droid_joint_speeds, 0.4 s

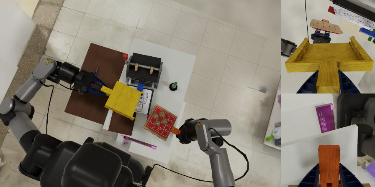R joints -93 -93 83 -101 57 -82 -149, 311 -282 112, -17 22 -96, -98 7 19, 29. L joints -24 64 -9 -97 -37 -73 142, 346 124 194, -1 -98 -18, 89 8 -45, 29. Camera 228 -119 1245, 16 8 -98, 41 -91 0

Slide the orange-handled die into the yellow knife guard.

[0.00, 0.00, 0.00, 0.00, 0.00, 0.00, 0.00, 1.00, -0.18, -0.26, -0.06, 0.02, -0.27, -0.06, 0.20, 1.00]
